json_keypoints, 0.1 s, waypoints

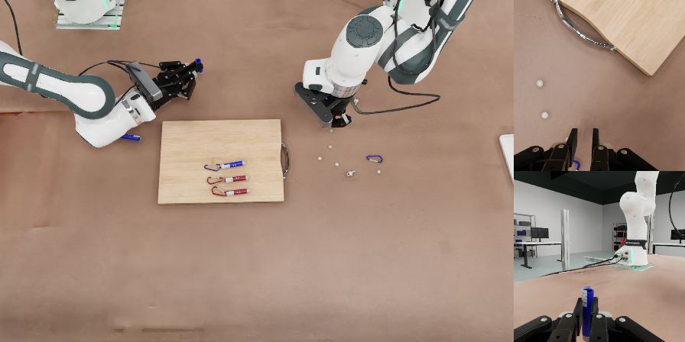R 256 -146 87, -64 77 0, 77 64 0, 13. L 400 201 57, 5 -9 -100, -79 -62 2, 20. Camera 872 23 1030, -32 0 -95, -1 100 0
{"right": {"points": [332.1, -238.3, 87.5, 243.1, -156.1, 87.5, 268.4, -135.3, 87.4]}, "left": {"points": [394.0, 211.3, 176.5, 383.9, 188.7, 57.4, 415.6, 213.4, 56.7]}}

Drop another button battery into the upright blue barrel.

{"right": {"points": [331.9, -238.4, 87.6, 248.0, -152.0, 87.9, 263.5, -139.3, 87.7]}, "left": {"points": [390.3, 251.2, 158.1, 380.9, 230.4, 38.6, 412.1, 256.2, 38.5]}}
